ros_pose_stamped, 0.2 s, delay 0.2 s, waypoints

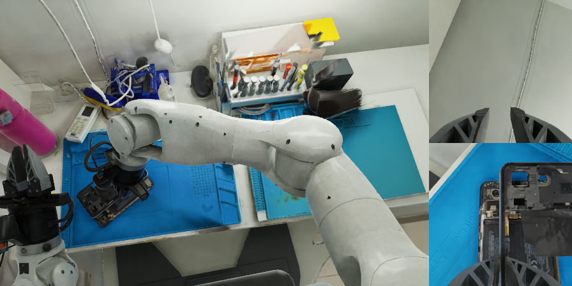R 308 184 50, -27 39 -88, 85 53 -2, 4. L 346 294 293, 88 -4 48, -19 -95 25, 17. Camera 99 -12 834, 36 -6 -93, -16 -99 0
right_pose: {position: {x: 0.3082, y: 0.1835, z: 0.0505}, orientation: {x: -0.470, y: -0.848, z: -0.108, w: 0.217}}
right_gripper: {position: 0.0037}
left_pose: {position: {x: 0.3456, y: 0.2938, z: 0.2930}, orientation: {x: 0.508, y: 0.062, z: 0.847, w: 0.147}}
left_gripper: {position: 0.0169}

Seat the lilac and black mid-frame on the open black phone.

right_pose: {position: {x: 0.3074, y: 0.1874, z: 0.0426}, orientation: {x: -0.463, y: -0.854, z: -0.110, w: 0.210}}
right_gripper: {position: 0.0000}
left_pose: {position: {x: 0.3445, y: 0.2973, z: 0.2902}, orientation: {x: 0.510, y: 0.063, z: 0.846, w: 0.141}}
left_gripper: {position: 0.0177}
